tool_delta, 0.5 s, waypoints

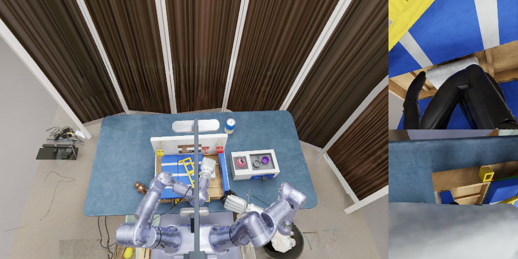R 182 1251 312, -25 84 48, -97 -26 -6, 18, tips -16 96 117, -32 113 143, -31 77 88, -46 80 76, -61 81 63. L 100 1302 471, 35 93 -12, 31 0 95, 85, tips 26 75 133, 41 148 141, 32 81 73, 48 82 65, 64 82 55. Camera 1389, 0 86 51, 100 0 0

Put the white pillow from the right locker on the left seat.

R500500500500500500482t500500500i500500500m500500500l500500500 L498506485500500500454m500500500
